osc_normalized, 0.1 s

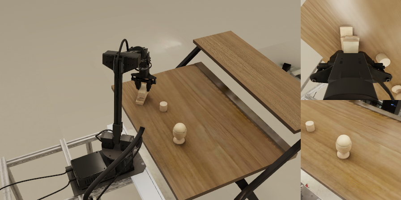R 215 267 63, 1 1 -100, 75 -67 0, 30. Camera -220 -685 869, 34 69 -64, 90 -44 0

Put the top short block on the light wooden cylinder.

[0.014, -0.012, 0.043, 0.011, -0.005, -0.019, 0.24]
